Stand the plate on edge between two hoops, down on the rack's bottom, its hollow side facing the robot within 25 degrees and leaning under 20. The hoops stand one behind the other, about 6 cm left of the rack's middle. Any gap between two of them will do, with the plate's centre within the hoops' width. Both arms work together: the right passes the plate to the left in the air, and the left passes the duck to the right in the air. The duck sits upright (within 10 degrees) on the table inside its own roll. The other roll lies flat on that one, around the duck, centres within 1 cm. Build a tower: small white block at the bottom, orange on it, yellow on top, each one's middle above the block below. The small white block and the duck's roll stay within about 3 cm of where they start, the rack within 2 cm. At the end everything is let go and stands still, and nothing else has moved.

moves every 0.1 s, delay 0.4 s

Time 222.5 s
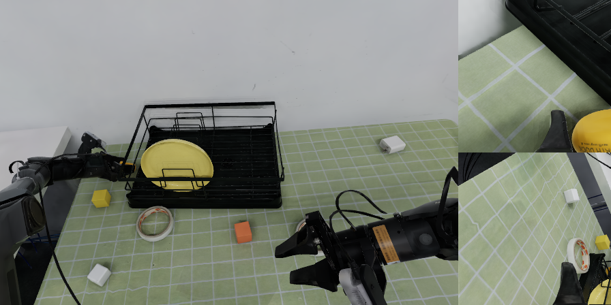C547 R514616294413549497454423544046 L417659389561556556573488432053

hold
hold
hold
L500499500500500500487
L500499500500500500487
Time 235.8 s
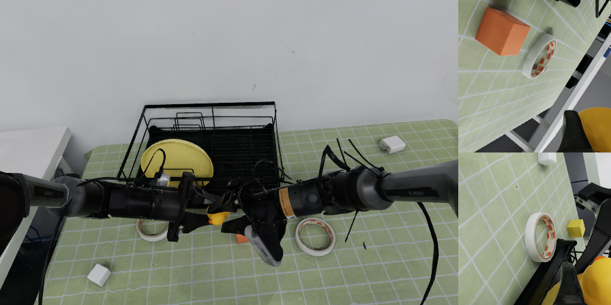C547 R485625321412547505456414525046 L489628329587546517533420550037

hold
hold
R500500500500500500467
R500500500500500500467
R500500500500499500480
R500498499500499501493
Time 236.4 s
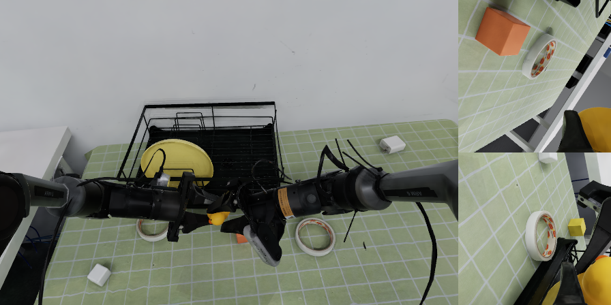C547 R485625321412547506455414525046 L489628329587546517533420550037

R500498499500499501493
R499498499500499501493
R499499499
hold
R499499499
R499498499
hold
L500500499500500500537
L500500499500500500537
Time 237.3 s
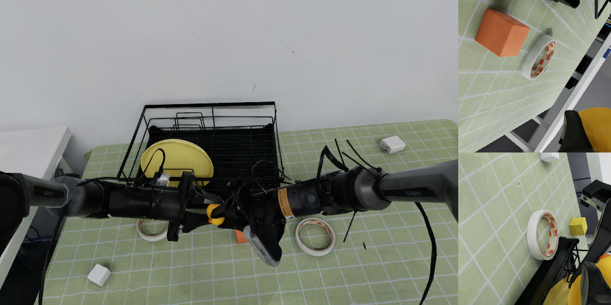C547 R485626322412548506455414525020 L488628330587546518533420550036

L500500499500500500525
R502502500 L499500500500499500506
R502503500
R502503500
R502502500
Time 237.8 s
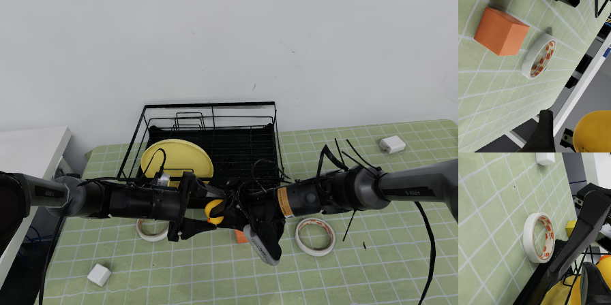C547 R484625321411546505456414525020 L489628330587546517533420550072

R502502500 L486493499
R501502500 L473487497
R501502500 L464483494500499502500
L460483491500499503500
R502502498496504498490 L459490487500496505500
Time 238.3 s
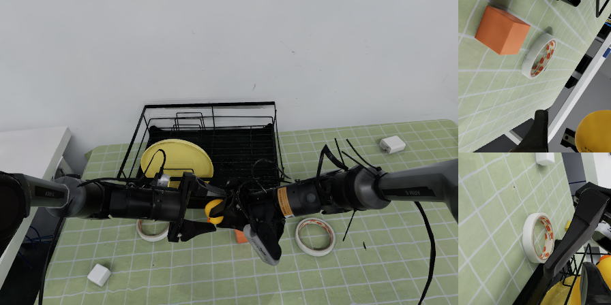C547 R484625321411546505456414525020 L488628329587546517532420550072

R504503497491507496490 L458495486501493506500
R495508497486511495490 L458499485502490507500
R485511498483514494490 L457500486502489508500
R478514499483516494490 L457501487503489510500
R475514503483518495490 L456502488503489510500
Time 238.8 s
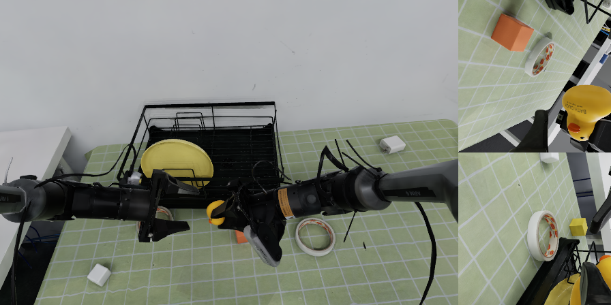C547 R485627321413549506454416529020 L473622326584549523532421552072

R475516507482520496490 L455503488503489511500
R475517508482522497490 L455504487503489511500
R475516510483523498490 L455504487502490511500
R474515510484523499490 L455503487502490510500
R474513512485524500490 L455503486502489510500
